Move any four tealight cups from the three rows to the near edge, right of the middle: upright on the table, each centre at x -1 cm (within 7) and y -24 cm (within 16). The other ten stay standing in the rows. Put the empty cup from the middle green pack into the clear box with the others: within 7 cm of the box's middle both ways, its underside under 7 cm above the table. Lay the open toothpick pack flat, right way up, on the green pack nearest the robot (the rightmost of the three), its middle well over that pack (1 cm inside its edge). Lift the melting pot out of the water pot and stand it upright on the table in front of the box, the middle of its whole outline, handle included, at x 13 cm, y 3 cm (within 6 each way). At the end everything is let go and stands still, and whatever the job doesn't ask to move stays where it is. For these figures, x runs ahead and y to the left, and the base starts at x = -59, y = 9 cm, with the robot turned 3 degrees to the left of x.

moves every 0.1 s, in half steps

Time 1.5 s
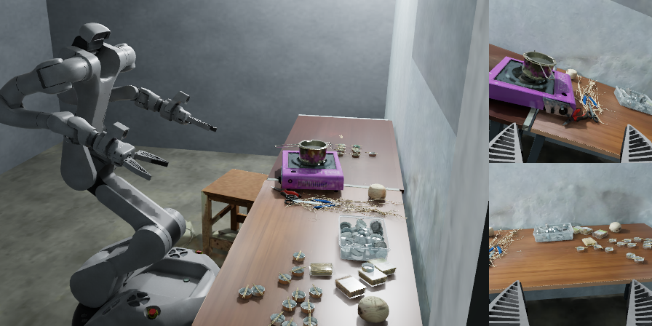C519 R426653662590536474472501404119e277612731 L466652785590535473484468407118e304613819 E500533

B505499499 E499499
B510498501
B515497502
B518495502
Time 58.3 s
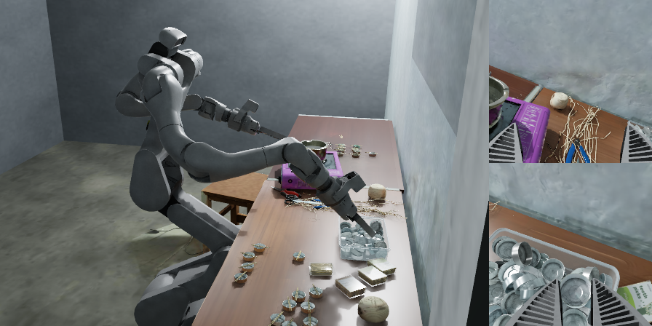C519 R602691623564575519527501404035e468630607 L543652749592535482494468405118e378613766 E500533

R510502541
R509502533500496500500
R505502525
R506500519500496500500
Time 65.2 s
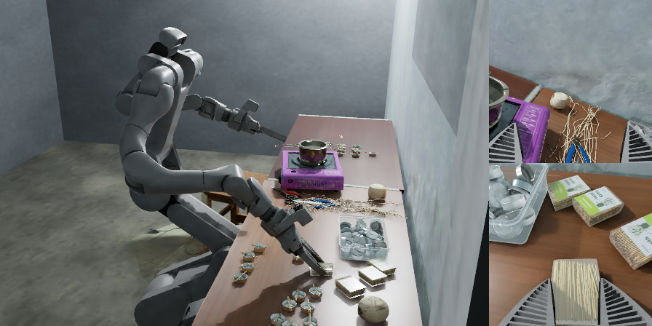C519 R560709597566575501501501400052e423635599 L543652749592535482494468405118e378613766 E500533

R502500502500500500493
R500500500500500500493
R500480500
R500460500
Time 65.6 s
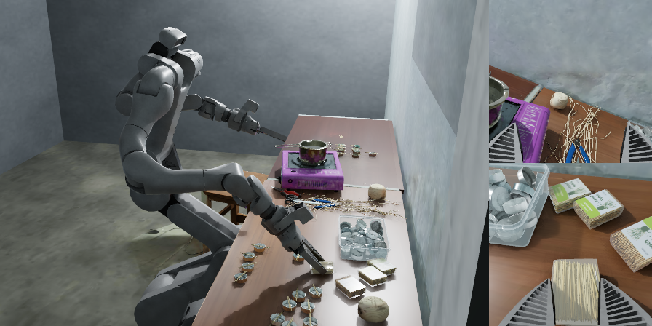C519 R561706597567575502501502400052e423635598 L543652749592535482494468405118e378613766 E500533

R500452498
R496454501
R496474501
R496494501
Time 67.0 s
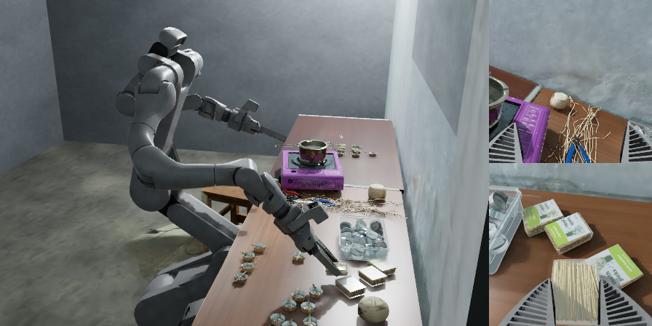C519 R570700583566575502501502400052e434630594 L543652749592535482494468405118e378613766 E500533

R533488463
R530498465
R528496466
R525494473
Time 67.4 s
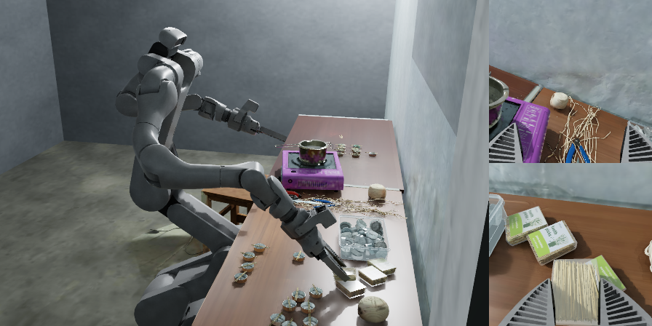C519 R574701576566575501500501400052e439629593 L543652749592535482494468405118e378613766 E500533

R522496479
R519496484
R514494489
R509500494
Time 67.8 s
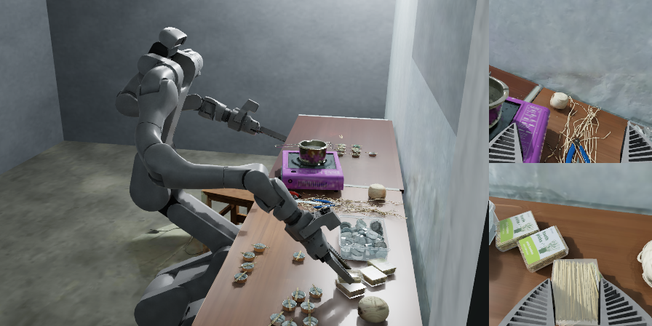C519 R577701573566575501500501400052e441629593 L543652749592535482494468405118e378613766 E500533

R507506496
R506510499
R506508499
R506508499
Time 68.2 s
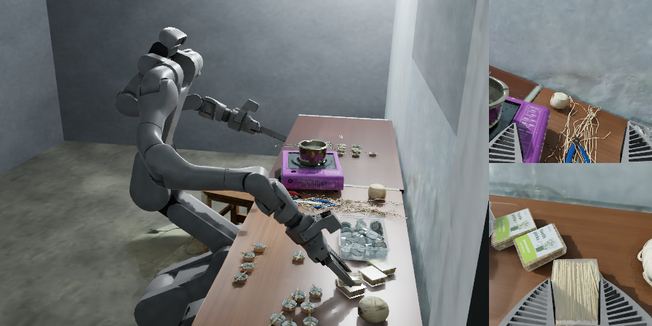C519 R577703572566575501500501400052e442629594 L543652749592535482494468405118e378613766 E500533

R506504499
R504500501500498500523
R502500502500498500523
R502498500500500500514
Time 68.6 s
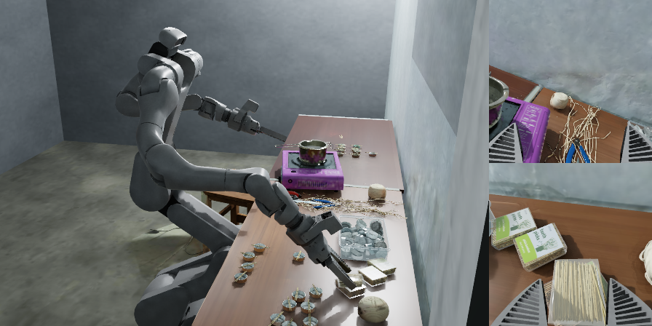C519 R577703573566575502501502400073e442629594 L543652749592535482494468405118e378613766 E500533

hold
hold
hold
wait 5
R500482500 L496500519489496506460
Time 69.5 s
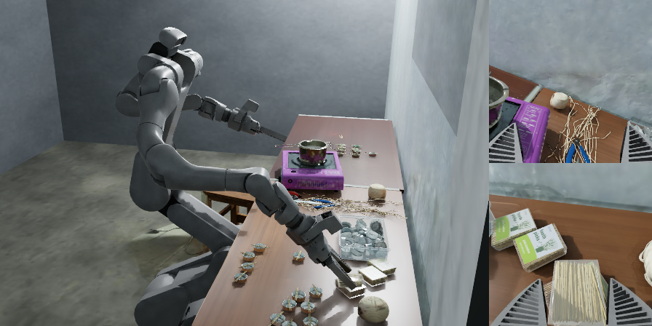C519 R578703572566575502501502400073e442629594 L543653750592535482495467406108e379614766 E500533

R500464500 L492500540476494511460
R488444500 L493498546470492514460e516530480
R474436501 L495496544468490515460e525542495
R474468503 L500494520483496507466
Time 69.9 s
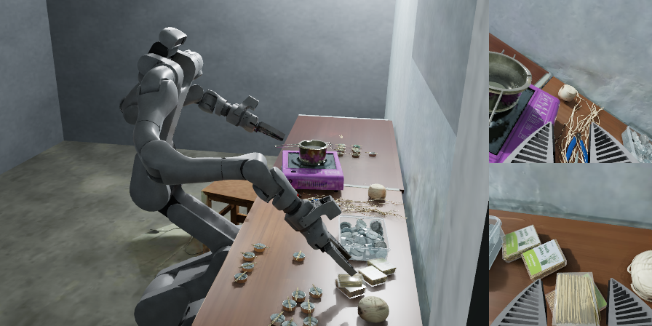C519 R576691572567574501500501400073e440625591 L540653759589541480504450414035e381618763 E500533

R473488505 L500496522483496505490
R471480506 L496498540474492511500e526534529
R478486502 L496502544468492515500e522524567
R486506503 L494502550469492516500e511498598
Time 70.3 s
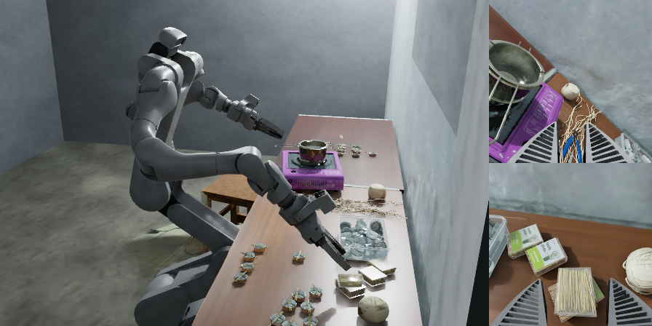C519 R572687572567575501500501400073e437624589 L539653766587544477513436425029e385622769 E500533

R495506503 L491506557467492517500e503476606
R497504505 L492506561469492516500e500460602
R497504505 L489512559473492518500
R497504505 L490512553473492518500
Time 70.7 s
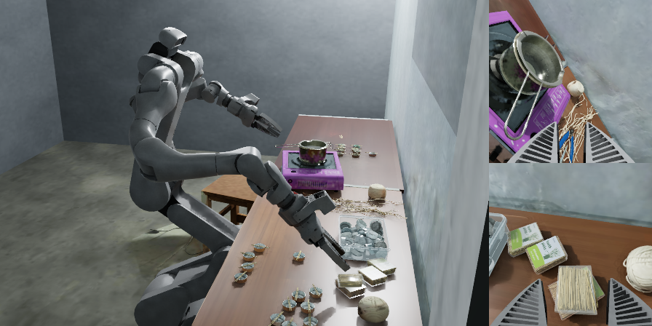C519 R572688572566575501501501400073e437624589 L537653777583547471525422443029e385616787 E500533

L491514555471490516500
L490514553471490516500
L493510534484496511500
L494510530487496509500
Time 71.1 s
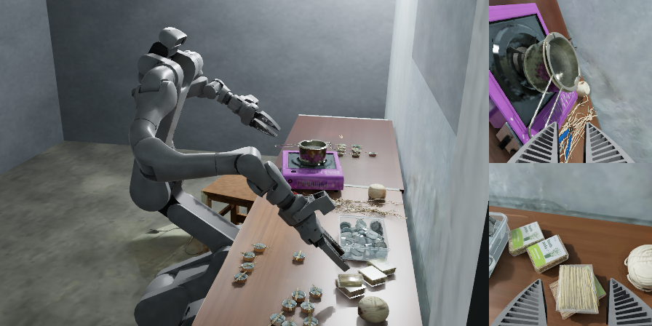C519 R572688573566575502501502400073e436624589 L536655785581549468534416457029e386610797 E500533

L494506530484494509500
L493508534484494509500e507466535
L496506521489498506500
L497506517491498506500
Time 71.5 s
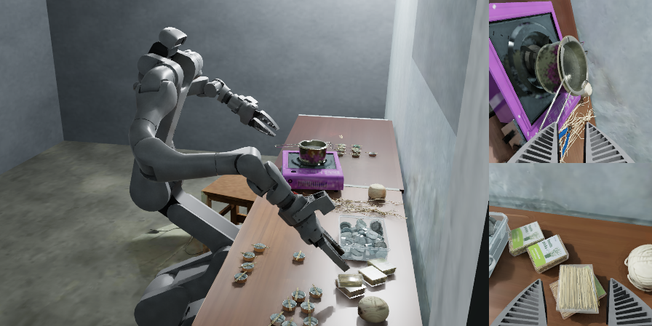C519 R572688573566575502501502400073e436624589 L535656790579550464540414468029e388605803 E500533

L497502517491498506500
L497504517493496505500
L497504515493496504500
L498502513493498504500
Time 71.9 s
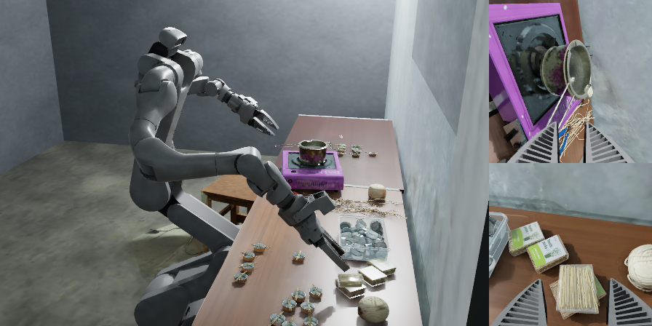C519 R572688573566575502501502400073e436624589 L535656793578550463543414474029e389602805 E500533

L498502511493498504500
L498502509493498504500
L498502509495500503500
L497502505
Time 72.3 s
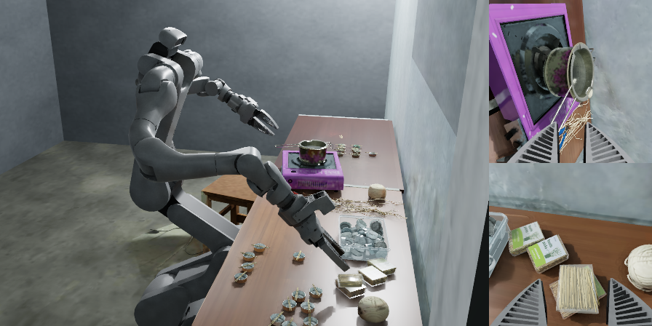C519 R572688573566575502501502400073e436624589 L534657795578550462545414478029e390601807 E500533

hold
hold
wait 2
L507516496493498487500
L513532493486498472500
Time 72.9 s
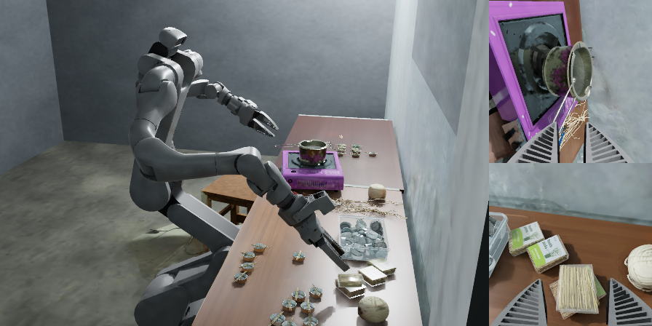C519 R572688573566575502501502400073e436624589 L535659794580545460540410480029e390606804 E500533

L517540493483498467500
L520538490481498465500
L524534485480498463500
L527532484480498463500e547576460
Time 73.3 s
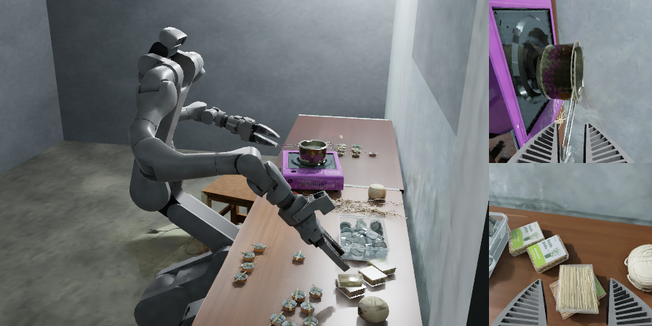C519 R572688573566575502501502400073e436624589 L537667793588523458520403489029e396626793 E500533

L541520480481498467500e543544491
L544520483484498471500
L557510480493498483500
L568500474499498494500e533518510
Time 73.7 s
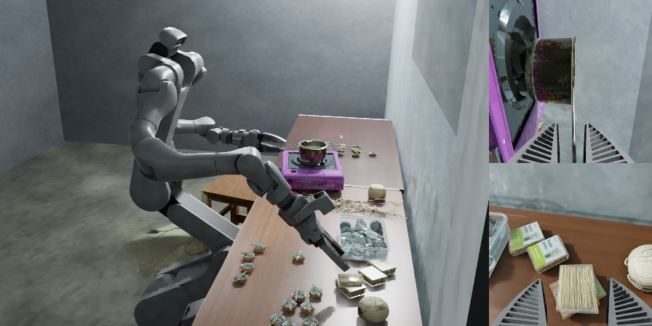C519 R572688573566575502501502400073e436624589 L547670788590501457501400500029e406635791 E500533

L545494481e514500520
L540498488
L553502479
L551494478
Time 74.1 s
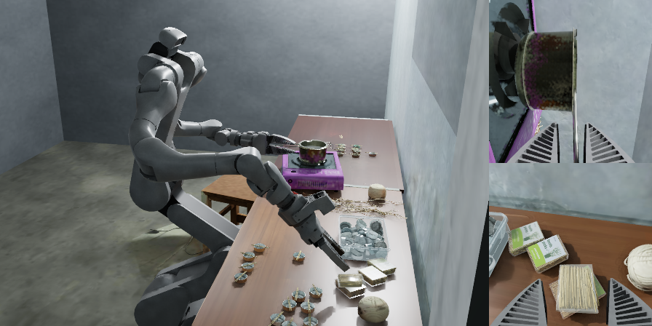C519 R572688573566575502501502400073e436624589 L556671783590502457501400499029e410637793 E500533

L538492484
L519494494500500498471e508500509
L510494498500500498471e502496510
L503500504500498500490
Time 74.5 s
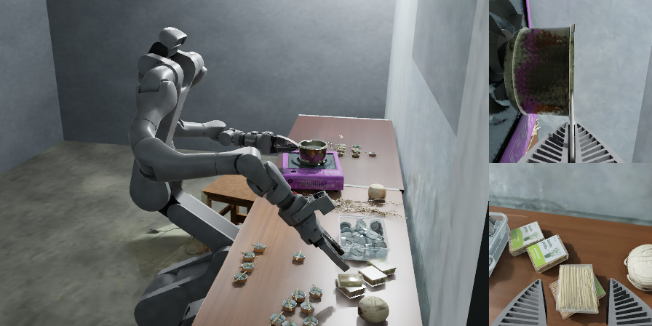C519 R572688573566575502501502400073e436624589 L559670782590501457501400499004e412638794 E500533

hold
hold
hold
L502476500
L500456500
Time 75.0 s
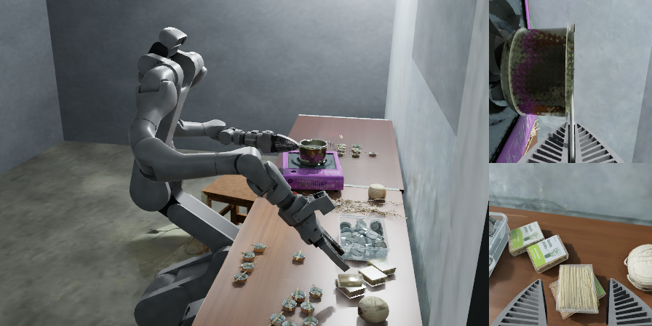C519 R572688573566575502501502400073e436624589 L560668782591501458501400500004e411637793 E500533

L498428500
L497416496
L497426496e481478516
L498442498e483478518
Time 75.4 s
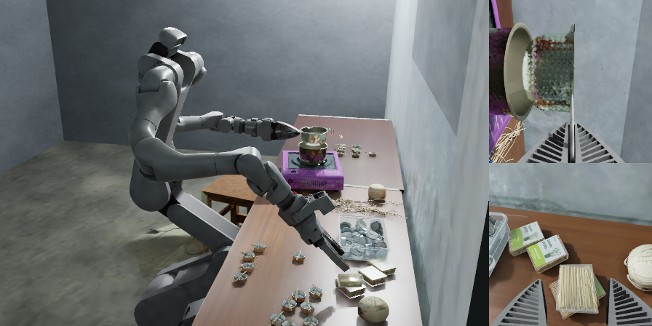C519 R572688573566575502501502400073e436624589 L560653782591501458501400500004e407635794 E500533

L500472500
L500488500
hold
L500496502
L500496502
L500496502
L500496502
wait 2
L496498470
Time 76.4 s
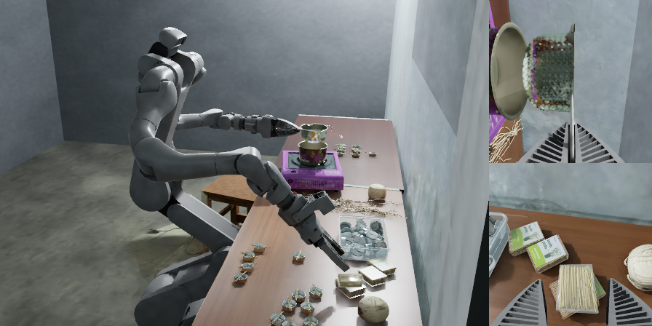C519 R572688573566575502501502400073e436624589 L560650781591500458500400500004e406633794 E500533

L490498441
L491508453
L489508457500502502497
L488510439
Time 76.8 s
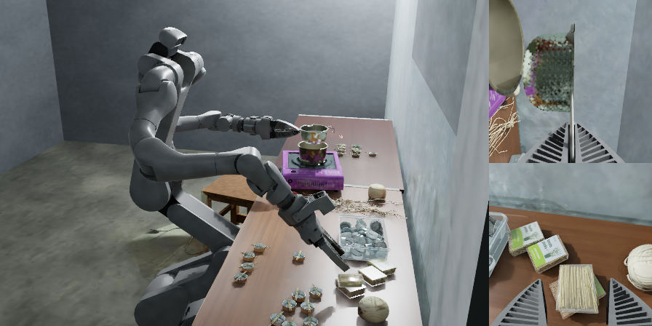C519 R572688573566575502501502400073e436624589 L558649771590500457500400500004e403634789 E500533

L485508425500504502497
L491506455
L491508455502506502497
L487510437502508502497
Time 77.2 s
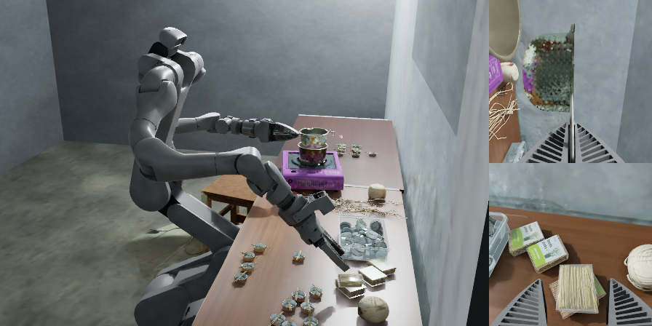C519 R572688573566575502501502400073e436624589 L556649761589500454500400500004e401635784 E500533

L485508424500510502497
L488506449500508502497e493492504
L488508449500508502497e494492509
L487508437502508500497
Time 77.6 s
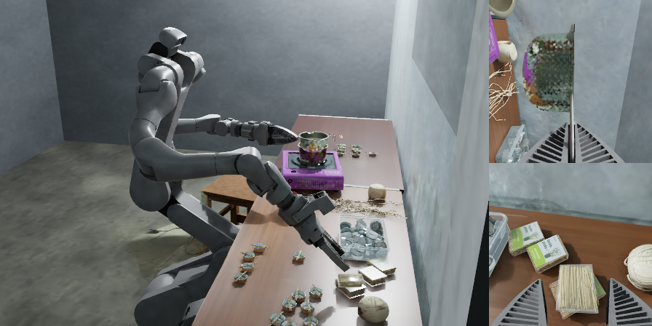C519 R572688573566575502501502400073e436624589 L553650747586500448500400500004e400634783 E500533

L485506425502510500497
L491504453500506500497
L491510453500508502497e500496508
L487514435502510502497e502498510
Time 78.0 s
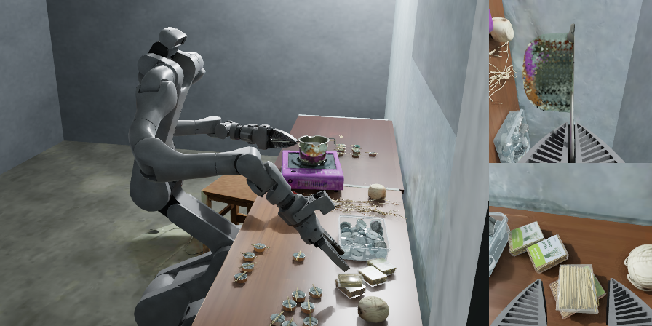C519 R572688573566575502501502400073e436624589 L551650735583500444500400500004e399635781 E500533

L485516427502510502497
L491510455502506500497
L491514455502506500497
L487520437500510500497
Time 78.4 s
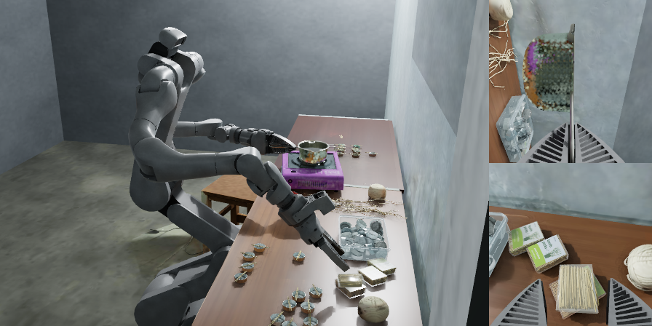C519 R572688573566575502501502400073e436624589 L549653724579501439500400499004e400635781 E500533

L488520429500512500497e511506504
L493516453500508500497e508502511
L493520456502506502497
L488530441502508502497
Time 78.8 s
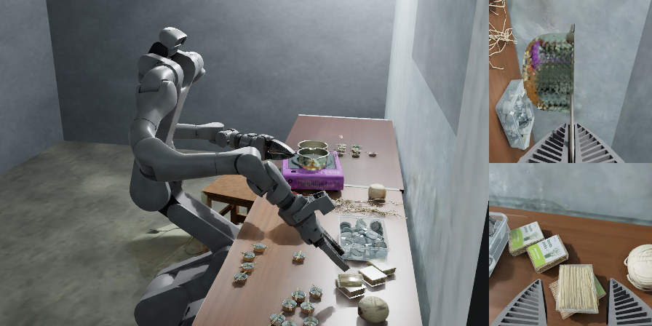C519 R572688573566575502501502400073e436624589 L547656712575500434500400500004e402637781 E500533

L486532431502510500497
L493522456500506500497
L496522458500506500497
L493532442500510500497e521514502
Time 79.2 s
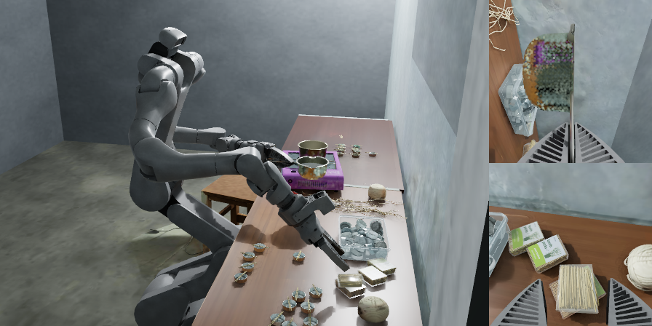C519 R572688573566575502501502400073e436624589 L545661701571500430500400500004e404639779 E500533

L489536435500510500497e525516503
L494526458502506500497
L494526458502508500497
L491532443502510500497
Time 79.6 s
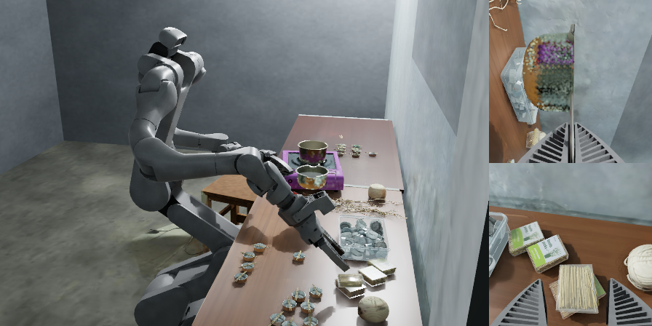C519 R572688573566575502501502400073e436624589 L543667691567500426500400500004e409642779 E500533

L488536431502510500497
L495522456502506500497
L496526458500506500497
L491536445500510500497
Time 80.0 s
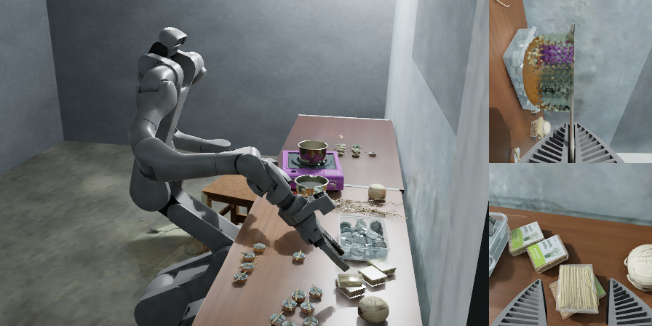C519 R572688573566575502501502400073e436624589 L541672681563500422500400500004e413645778 E500533

L489542435502512500497
L496526458502508500497
L495532462502506500497
L491546453502510500497
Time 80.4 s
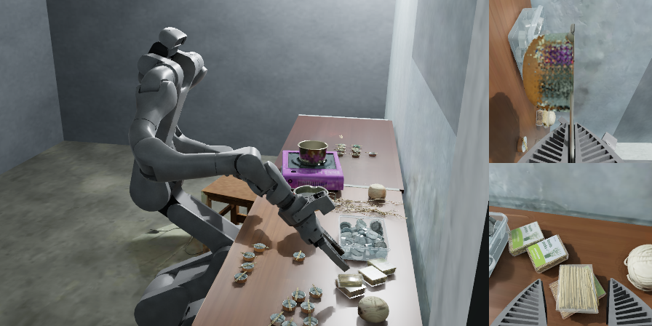C519 R572688573566575502501502400073e436624589 L539679671558500419501400500004e418647776 E500533

L490552449502510500497
L497536466502508500497
L498534480
L497536486
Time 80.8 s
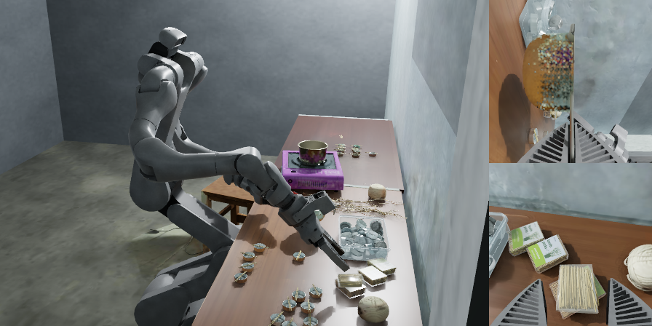C519 R572688573566575502501502400073e436624589 L538687666555501417501400500004e425650775 E500533

L495536487
L498528490500504500497
L498524490
L498520490
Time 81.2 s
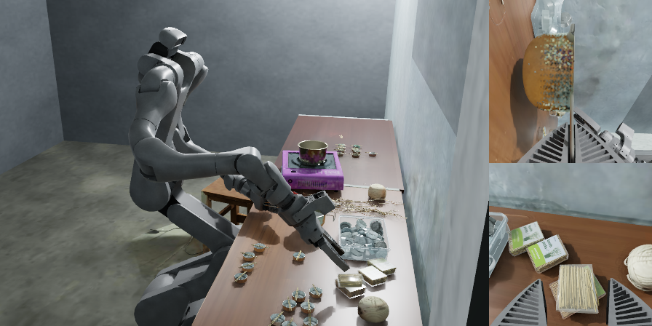C519 R572688573566575502501502400073e436624589 L538692665554500416501400500004e428651775 E500533

L496516491
L497514495
L497516495
L497516495
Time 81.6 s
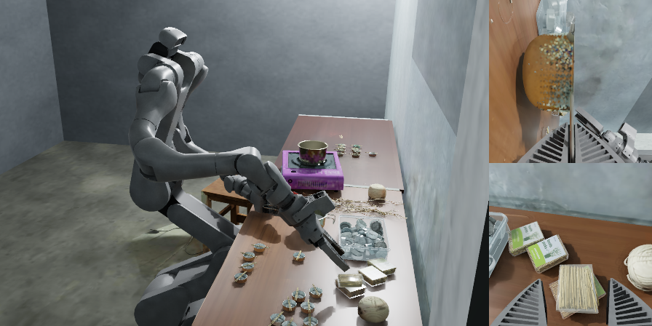C519 R572688573566575502501502400073e436624589 L538694665554500416501400500004e429651775 E500533

L497514495
L497510495
L497506495
L497504495
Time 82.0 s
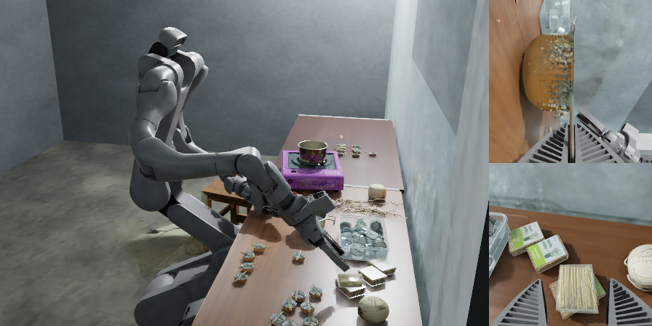C519 R572688573566575502501502400073e436624589 L538695665554500416501400500004e430652775 E500533

L497504495
L497504495
L497502496
hold
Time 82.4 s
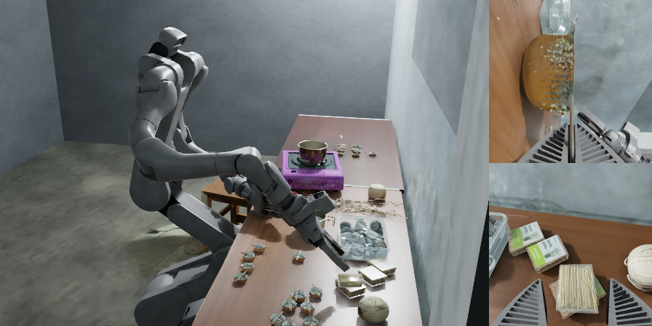C519 R572688573566575502501502400073e436624589 L538696664554501416501400500004e430652775 E500533

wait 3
L500500500500500500525
L500500500500500500525
L500502500502500500518
hold
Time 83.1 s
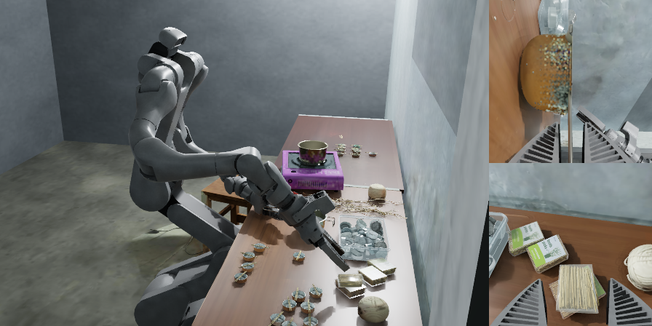C519 R572688573566575502501502400073e436624589 L538695664554500416500400500026e430651775 E500533

hold
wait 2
L485502519
L475502540
L466502556
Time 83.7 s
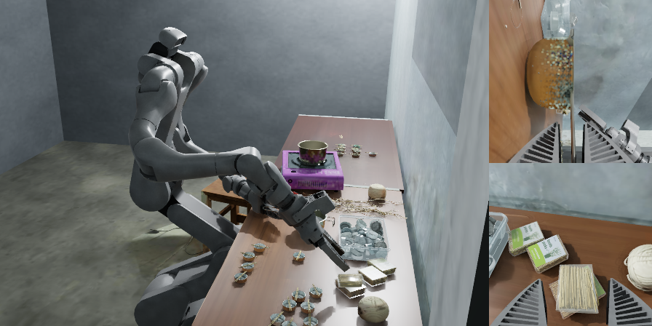C519 R572688573566575502501502400073e436624589 L536696667554501416500400498026e428651777 E500533

L459498561
L464498552
L468488543
L473478540
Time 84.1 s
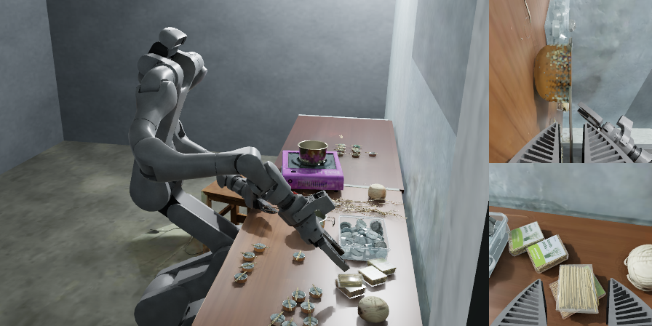C519 R572688573566575502501502400073e436624589 L529695679554501416500400498026e421646784 E500533

L474478534
L479482527
L487486517
L487472519
